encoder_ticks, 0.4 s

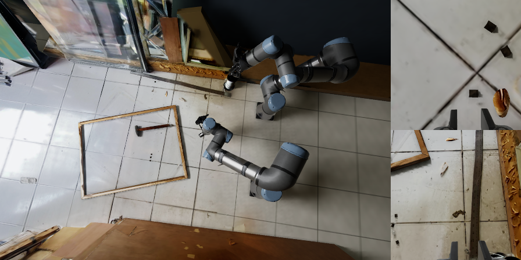R joints -73 -54 -112 -79 82 16, 372 -370 420, 45 -1 -89, -2 -100 0, 22. L joints -114 -111 -107 -52 90 22, 457 -45 67, 0 0 -100, -72 -69 0, 25. Camera 505 205 1368, 3 -20 -98, -99 -14 0
1223,1434,771,1154,2977,2234,22,750,786,827,1459,3072,2298,25

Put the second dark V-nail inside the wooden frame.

1223,1434,771,1154,2977,2234,22,743,798,805,1470,3072,2284,26
